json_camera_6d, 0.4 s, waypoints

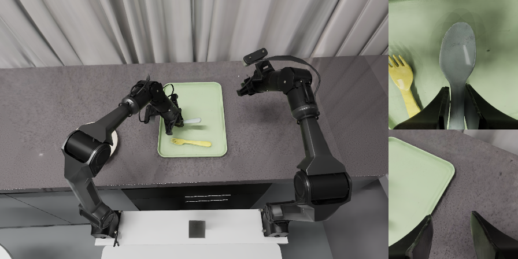R 184 -158 782, -28 -16 94, 87 -46 18, 36. L -52 -28 896, 38 42 82, 9 -90 42, 14. Camera 798, -1 -54 -84
{"right": {"position": [0.184, -0.158, 0.782], "rotation": [-0.405, -0.873, -0.271, 0.869, -0.460, 0.183], "gripper": 0.036}, "left": {"position": [-0.052, -0.028, 0.896], "rotation": [-0.921, 0.081, 0.381, 0.095, -0.902, 0.421], "gripper": 0.014}}

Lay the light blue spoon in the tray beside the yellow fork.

{"right": {"position": [0.184, -0.158, 0.782], "rotation": [-0.407, -0.870, -0.277, 0.870, -0.462, 0.173], "gripper": 0.036}, "left": {"position": [-0.002, -0.010, 0.892], "rotation": [-0.900, 0.208, 0.383, 0.011, -0.868, 0.497], "gripper": 0.009}}
